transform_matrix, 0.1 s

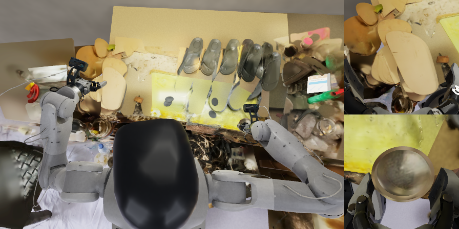R 320 -433 37, 35 1 -94, 4 -100 1, 86. L 455 337 259, 79 -22 -57, -29 -96 -4, 126. Camera 20 -45 1132, 30 1 -95, 5 -100 0
right matrix: 0.937 0.041 0.348 0.320 0.041 -0.999 0.008 -0.433 0.348 0.006 -0.938 0.037; gripper: 0.086
left matrix: 0.539 -0.290 0.791 0.455 -0.193 -0.956 -0.219 0.337 0.820 -0.035 -0.571 0.259; gripper: 0.126

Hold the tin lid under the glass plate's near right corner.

right matrix: 0.940 0.045 0.337 0.270 0.045 -0.999 0.009 -0.428 0.337 0.007 -0.941 0.030; gripper: 0.076
